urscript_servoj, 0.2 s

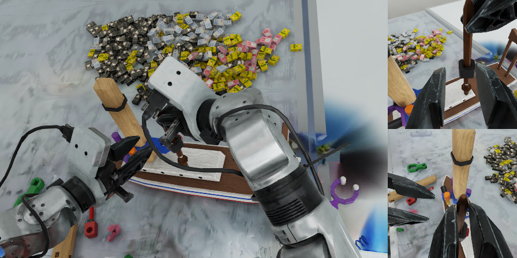R joints -39 -27 14 -16 19 55 46, 323 -6 262, 35 81 -46, 91 -41 -2, 10. L joints -10 37 -28 -42 -36 38 18, 290 31 234, 82 -50 -27, -53 -85 -4, 25. Camera 0 -198 717, 53 25 -81, 14 -97 -21
servoj([-0.6833, -0.4700, 0.2388, -0.2828, 0.3395, 0.9665, 0.8019]) # right
rq_move(224) # right
servoj([-0.1827, 0.6491, -0.4821, -0.7417, -0.6225, 0.6635, 0.3069]) # left
rq_move(176) # left

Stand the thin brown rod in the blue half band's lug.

servoj([-0.6843, -0.4589, 0.2228, -0.3137, 0.3512, 0.9707, 0.7953]) # right
rq_move(255) # right
servoj([-0.1841, 0.6377, -0.4950, -0.7497, -0.6327, 0.6652, 0.3106]) # left
rq_move(174) # left
